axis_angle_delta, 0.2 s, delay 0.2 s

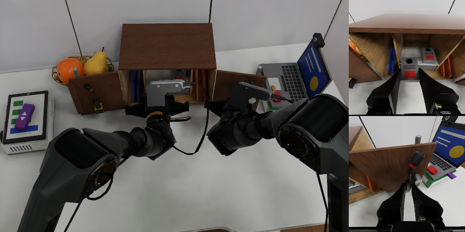R 419 -221 89, 75 -42 -52, -50 -87 -1, 15. L 484 -1 79, 91 -7 -41, -8 -100 0, 40. Camera -125 36 869, 56 -8 -83, -14 -99 0

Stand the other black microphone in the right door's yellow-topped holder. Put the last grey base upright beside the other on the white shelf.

right position: 0.5 0.0 0.2; rotation: 0.37 -0.93 0.02 0.9; gripper: 0.0
left position: 0.0 0.0 0.0; gripper: 0.0
